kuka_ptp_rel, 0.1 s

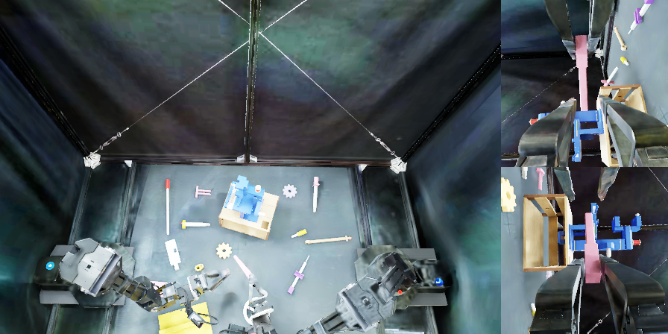R joints 31 37 7 -82 97 45, -29 -17 143, 93 36 -1, 1 1 100, 13. L joints -25 18 57 -46 -80 102, -15 59 139, 34 -94 0, 0 0 -100, 23. Camera -214 21 1231, 45 -3 -89, 0 -100 3

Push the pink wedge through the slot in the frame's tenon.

R: GRIP(3.2)
L: GRIP(23.1)
